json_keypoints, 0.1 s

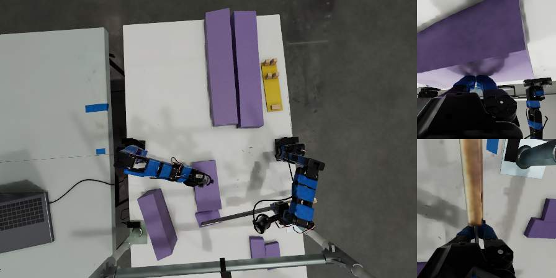R -231 -243 110, -13 5 -99, -97 -21 11, 2. L -104 19 68, -26 -69 -68, 93 -36 0, 0. Camera 5 4 717, 7 0 -100, -1 -100 0
{"right": {"points": [-215.8, -249.4, 228.5, -220.3, -241.1, 108.4, -241.7, -245.6, 110.9]}, "left": {"points": [-73.2, 101.2, 149.1, -94.9, 15.2, 67.7, -113.6, 22.3, 67.6]}}

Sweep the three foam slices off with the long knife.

{"right": {"points": [-218.8, -242.3, 229.6, -223.1, -234.7, 109.5, -242.8, -238.0, 111.7]}, "left": {"points": [-72.4, 101.6, 148.1, -94.1, 15.6, 66.7, -112.8, 22.7, 66.6]}}
